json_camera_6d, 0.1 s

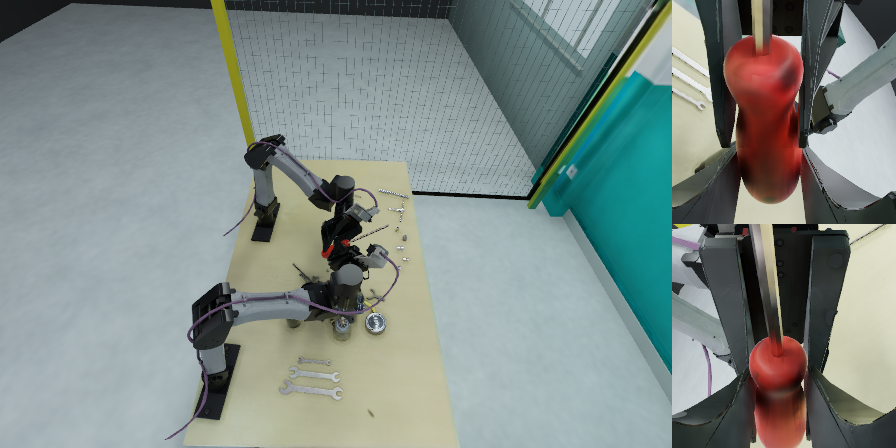R 17 64 943, 10 -75 65, 67 53 52, 27. L -14 80 967, -9 77 -63, -68 -51 -53, 32. Camera 1057, 1 -63 -77
{"right": {"position": [0.017, 0.064, 0.943], "rotation": [0.733, -0.388, -0.559, 0.674, 0.529, 0.516], "gripper": 0.027}, "left": {"position": [-0.014, 0.080, 0.967], "rotation": [0.730, -0.375, -0.571, -0.677, -0.512, -0.530], "gripper": 0.032}}

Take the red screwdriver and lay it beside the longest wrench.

{"right": {"position": [0.016, 0.064, 0.942], "rotation": [0.733, -0.392, -0.556, 0.674, 0.526, 0.519], "gripper": 0.000}, "left": {"position": [-0.015, 0.080, 0.967], "rotation": [0.726, -0.377, -0.576, -0.682, -0.508, -0.527], "gripper": 0.047}}
